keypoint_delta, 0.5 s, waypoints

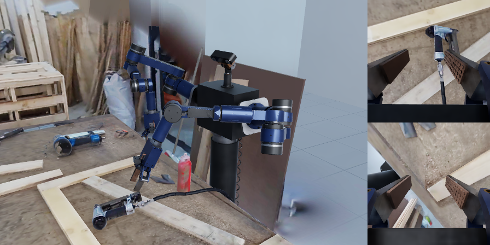R -157 716 1616, 4 100 -2, -100 4 0, 63. L -186 655 1106, -45 88 -12, -31 -3 95, 62. Base. Camera 841, 0 34 94, 100 0 0

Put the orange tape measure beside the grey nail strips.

R442423594517494464502505523 L500500500498500505501500496 B500500500
